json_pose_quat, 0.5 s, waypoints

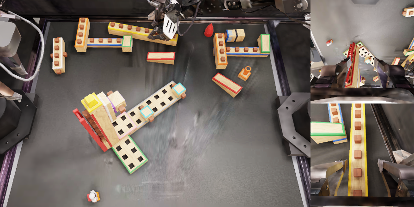R 349 20 34, 16 70 -69, 97 -23 0, 54. L -12 285 284, 0 -31 -95, 100 1 -1, 49. Camera -254 2 729, 41 0 -91, 1 -100 0
{"right": {"position": [0.349, 0.020, 0.034], "rotation": [0.245, -0.721, -0.571, -0.305], "gripper": 0.054}, "left": {"position": [-0.012, 0.285, 0.284], "rotation": [0.109, 0.695, 0.702, -0.113], "gripper": 0.049}}

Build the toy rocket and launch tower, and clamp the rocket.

{"right": {"position": [0.341, 0.022, 0.023], "rotation": [0.245, -0.723, -0.574, -0.294]}, "left": {"rotation": [0.109, 0.695, 0.702, -0.114]}}
